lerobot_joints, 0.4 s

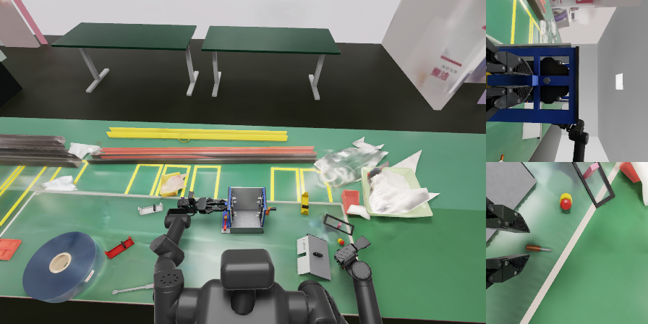R joints 30 -41 -31 -116 -118 34 -85, 276 -529 81, 15 -33 -93, -86 -51 5, 37. L joints -47 23 -46 -31 52 -27 -89, 524 113 192, 4 -100 5, -100 -4 0, 18. Camera -105 0 1324, 64 2 -77, 4 -100 1
{"right_j1.pos": 29.6, "right_j2.pos": -41.0, "right_j3.pos": -30.6, "right_j4.pos": -116.3, "right_j5.pos": -118.0, "right_j6.pos": 33.7, "right_j7.pos": -84.8, "right_grip.pos": 35, "left_j1.pos": -46.5, "left_j2.pos": 23.2, "left_j3.pos": -45.6, "left_j4.pos": -30.6, "left_j5.pos": 52.0, "left_j6.pos": -27.2, "left_j7.pos": -89.3, "left_grip.pos": 17}

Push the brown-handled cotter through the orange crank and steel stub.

{"right_j1.pos": 33.3, "right_j2.pos": -45.6, "right_j3.pos": -32.6, "right_j4.pos": -113.4, "right_j5.pos": -127.6, "right_j6.pos": 27.9, "right_j7.pos": -82.8, "right_grip.pos": 35, "left_j1.pos": -46.0, "left_j2.pos": 23.5, "left_j3.pos": -46.2, "left_j4.pos": -30.9, "left_j5.pos": 51.5, "left_j6.pos": -26.7, "left_j7.pos": -88.9, "left_grip.pos": 3}
